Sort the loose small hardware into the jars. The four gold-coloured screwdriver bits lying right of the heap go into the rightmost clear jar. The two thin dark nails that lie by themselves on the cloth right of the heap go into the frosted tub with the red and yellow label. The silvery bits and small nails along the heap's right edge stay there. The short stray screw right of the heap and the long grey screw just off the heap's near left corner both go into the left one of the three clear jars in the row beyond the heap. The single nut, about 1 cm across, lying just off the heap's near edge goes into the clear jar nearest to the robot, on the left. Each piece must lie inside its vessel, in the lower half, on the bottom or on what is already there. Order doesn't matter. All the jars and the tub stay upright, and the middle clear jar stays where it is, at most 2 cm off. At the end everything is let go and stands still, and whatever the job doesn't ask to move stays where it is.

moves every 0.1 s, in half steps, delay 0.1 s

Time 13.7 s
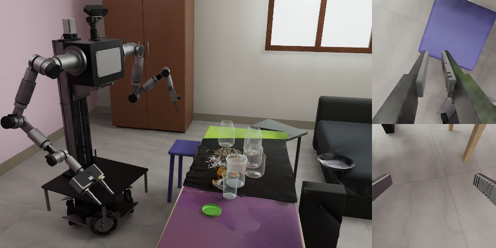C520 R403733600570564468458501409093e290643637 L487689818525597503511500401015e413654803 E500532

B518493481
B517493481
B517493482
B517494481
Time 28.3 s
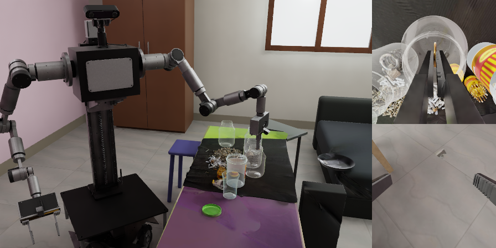C520 R358733526540564434414501449093e286643620 L595685639501600500448500415003e536630666 E500532

L493586508e476524514
L494532506e490510506
L499504502
hold
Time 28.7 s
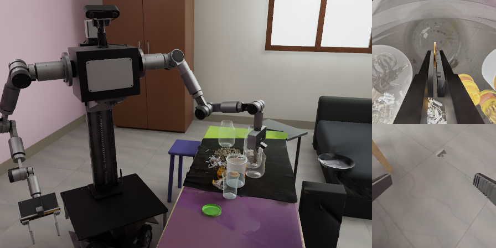C520 R358733526540564434414501449093e286643620 L594701641500600500448500415003e531635669 E500532

hold
hold
L500500500500500500514
L500500500500500500512
L500500500500500500506
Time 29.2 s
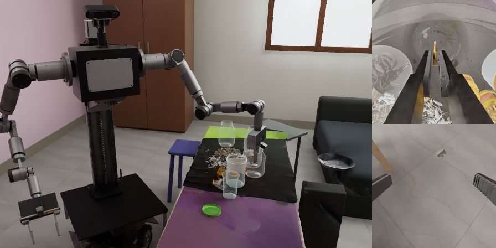C520 R358733526540564434414501449093e286643620 L594701641500600500448500415011e531635669 E500532

hold
hold
hold
L500478500
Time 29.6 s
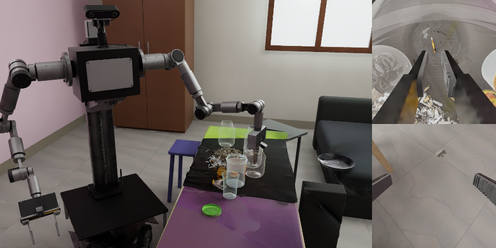C520 R358733526540564434414501449093e286643620 L594701641500600500448500415015e532635669 E500532

L500456500
L502428501
L500408500
L490398501
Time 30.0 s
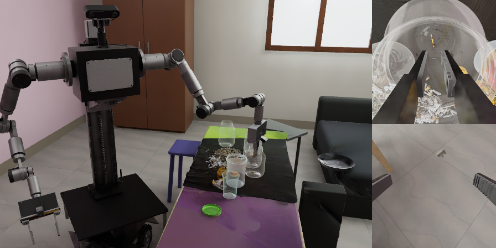C520 R358733526540564434414501449093e286643620 L593690640500600500447500415015e533633667 E500532

L478400506
L455410513498496499500
L437422517
L445442515500496500500
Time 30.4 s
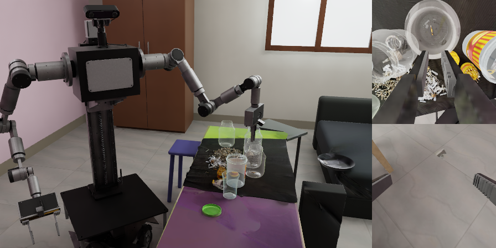C520 R358733526540564434414501449093e286643620 L587669642501600499448500414015e535630664 E500532

L459454511
L478478506
L495494501
hold
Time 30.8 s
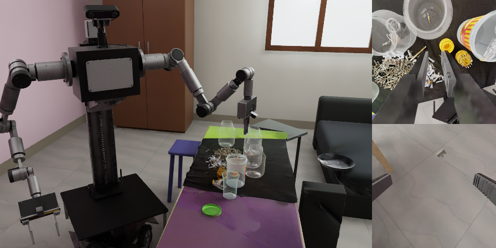C520 R358733526540564434414501449093e286643620 L579661644501600499450500414015e533631662 E500532

hold
L494516499e492508502
L478556494e464534509
L456604493503504499500e427560522
L431640499e395576538
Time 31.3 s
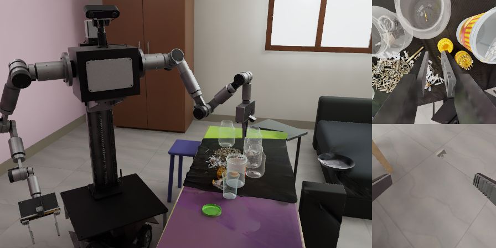C520 R358733526540564434414501449093e286643620 L575673643502600500449501414015e523638666 E500532

L406658515502504501500e370580557
L386658529e352570567
L381638542501498503500e355550571
L391610548500494504500e370528565
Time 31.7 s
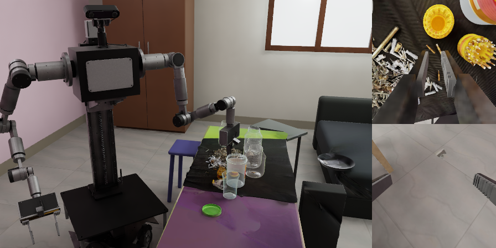C520 R358733526540564434414501449093e286643620 L557701646502600500448501415015e501651675 E500532

L414578545e395512553
L446544529500496500500e434504534
L478518515e472500516
L495502504
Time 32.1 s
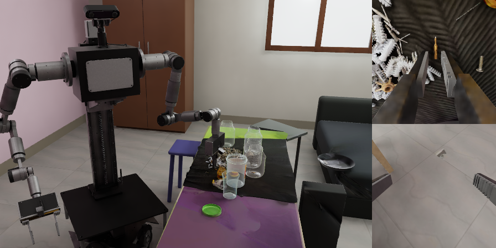C520 R358733526540564434414501449093e286643620 L541716654500600500451500413015e481654685 E500532

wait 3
L500502500
L503506499
L503506499
L501504498500498500500
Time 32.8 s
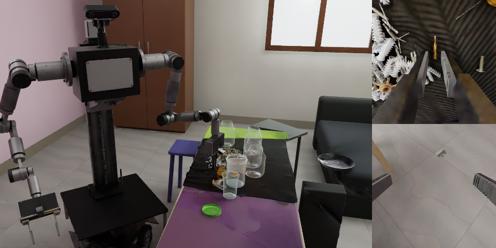C520 R358733526540564434414501449093e286643620 L541717654501600500451500413015e481654685 E500532

L500504500
L500504500500498500500
L503504499
L503504499500498500500
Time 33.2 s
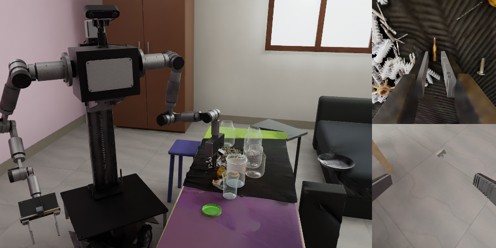C520 R358733526540564434414501449093e286643620 L541718654501600500451500413015e481654685 E500532

L500504500
L500504500
L500504500
L500504500
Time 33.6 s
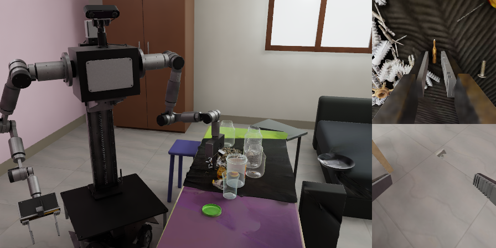C520 R358733526540564434414501449093e286643620 L541718653501600500452500412015e481654685 E500532

L500504500
hold
hold
hold
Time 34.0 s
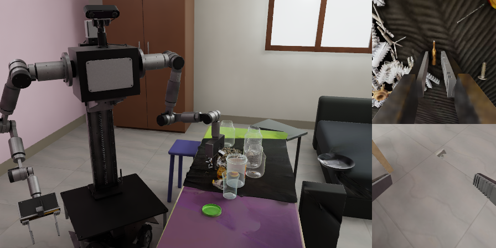C520 R358733526540564434414501449093e286643620 L542719653501600500452500412015e481654685 E500532

hold
L500500500500500500485
L500500500500500500485
L500500500500500500495
hold
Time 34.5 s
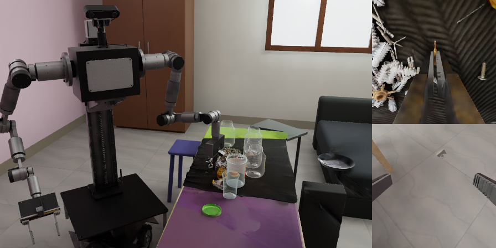C520 R358733526540564434414501449093e286643620 L542719653501600500452500412003e481654685 E500532

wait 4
L507480500
L515460497
L538444490
L559432486
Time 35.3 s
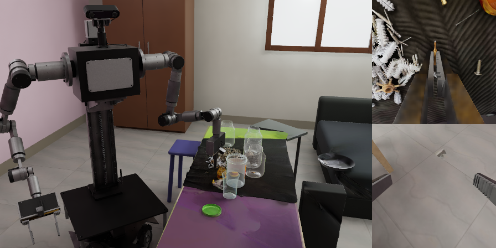C520 R358733526540564434414501449093e286643620 L543714653500600500452500412003e484654683 E500532

L570424483
L573422482
L573422482
L572420484
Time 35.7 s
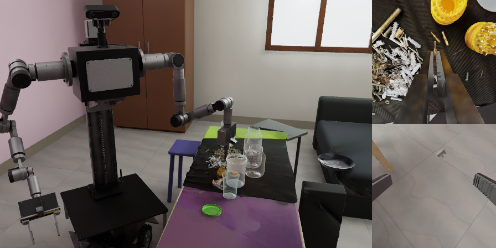C520 R358733526540564434414501449093e286643620 L558698650500600500452500412003e502651675 E500532

L570420483
L573420482
L575420483
L572422484
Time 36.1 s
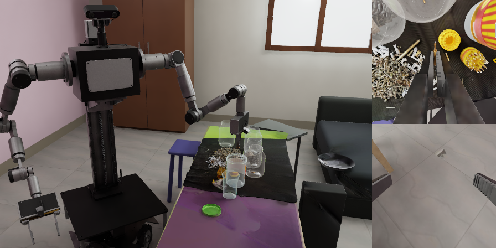C520 R358733526540564434414501449093e286643620 L573681646500600500452500412003e521642668 E500532

L570422483
L571420481
L556434486
L543452490
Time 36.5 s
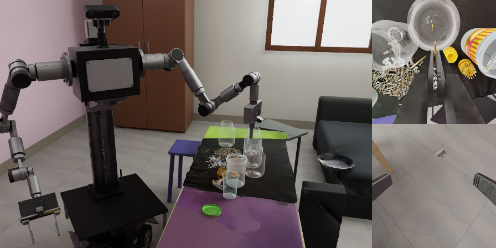C520 R358733526540564434414501449093e286643620 L588665643500600500453500412003e536629663 E500532

L525474493
L508490498
hold
hold
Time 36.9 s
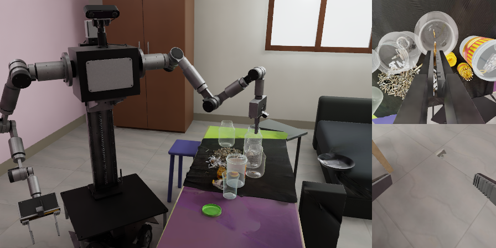C520 R358733526540564434414501449093e286643620 L592660642501600499453500412003e540624662 E500532

L502518497e496506502
L509562489e484520507
L513612485e473536514
L509646489e464544518
L499654497e462544522
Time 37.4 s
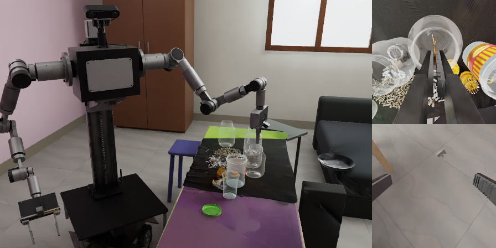C520 R358733526540564434414501449093e286643620 L595677639501600499452500412003e537628664 E500532

L494634503e467536520
L492586507e479522513
L495534504e490508506
L499504502
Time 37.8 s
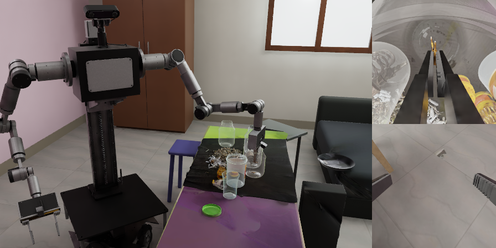C520 R358733526540564434414501449093e286643620 L593701640500600500453500412003e531635668 E500532

hold
hold
hold
L500500500500500500514
L500500500500500500510
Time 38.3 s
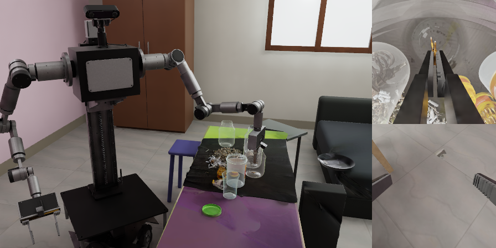C520 R358733526540564434414501449093e286643620 L593701640500600500453500412006e531635668 E500532

hold
hold
hold
hold
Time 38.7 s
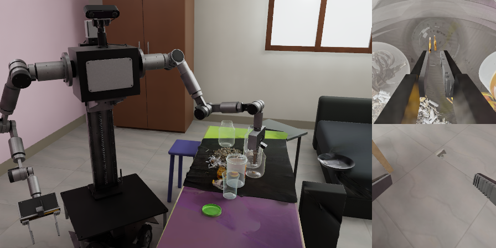C520 R358733526540564434414501449093e286643620 L593701640500600500453500412013e531635668 E500532

hold
L500480500
L500458500
L500432500
L501410498
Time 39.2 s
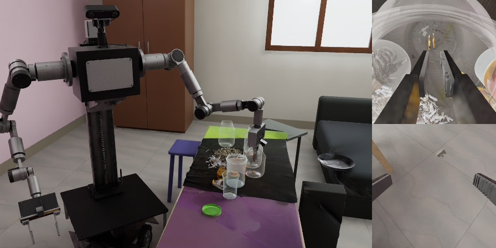C520 R358733526540564434414501449093e286643620 L593695640500600500452500412013e531634667 E500532

L498420499
L498438499
L488448500500512500500
L481450501500524500500
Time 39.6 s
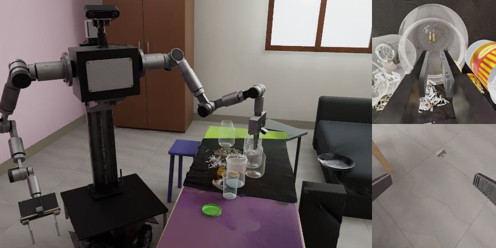C520 R358733526540564434414501449093e286643620 L592678640500600500449500414013e534631664 E500532

L474456501500528500500
L468460503500530500500
L467464502500530500500
L468468503500528500500
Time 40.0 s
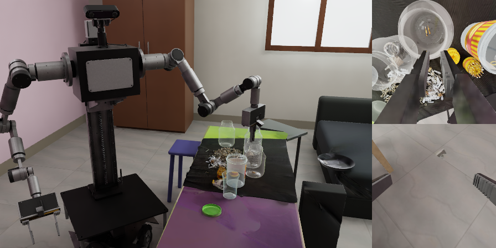C520 R358733526540564434414501449093e286643620 L586669640500600499431500427013e535630665 E500532

L483482502500516500500
L497496501
hold
hold
